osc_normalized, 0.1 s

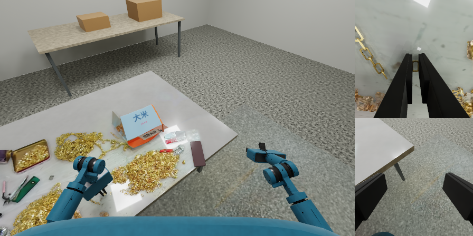R 582 -421 146, 73 -2 -68, -5 -100 -3, 72. L 404 381 21, 0 0 -100, 77 -64 0, 7. Base. Camera 60 1 914, 71 0 -71, 0 -100 1

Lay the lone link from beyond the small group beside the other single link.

[0.000, 0.000, 0.000, 0.000, 0.000, 0.000, -1.00, -0.002, 0.009, -0.009, 0.006, 0.002, -0.007, 0.43, 0.000, 0.000, 0.000]
